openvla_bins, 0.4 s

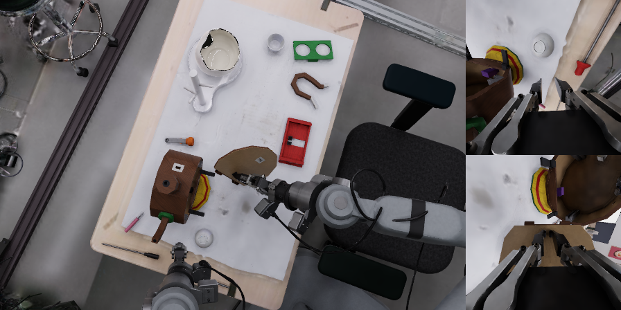R 15 61 936, -72 -21 66, -56 -39 -73, 20. L -148 260 941, -15 -15 98, -4 99 14, 26. Camera 1037, 1 -13 -99

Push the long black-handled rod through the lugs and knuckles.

125 133 129 108 126 142 0 114 137 135 113 110 139 66
